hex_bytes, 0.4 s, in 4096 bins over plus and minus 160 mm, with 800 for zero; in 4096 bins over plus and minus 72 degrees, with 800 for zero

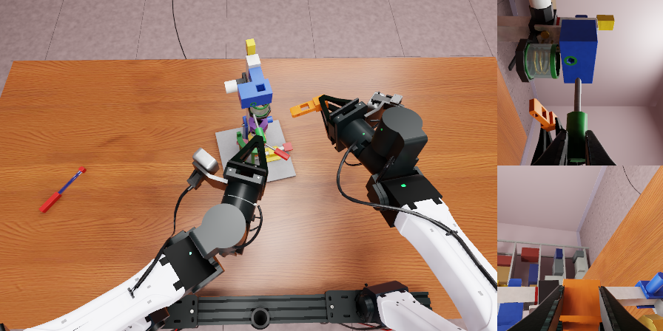R 161 509 345, -44 25 86, 28 95 -13, 21. L 18 466 231, 28 -2 96, -1 -100 -2, 13. Camera 795, 1 93 38, 100 -1 0

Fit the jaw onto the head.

81576084D93A8118A4FFF8347F98688097F87FFFFF
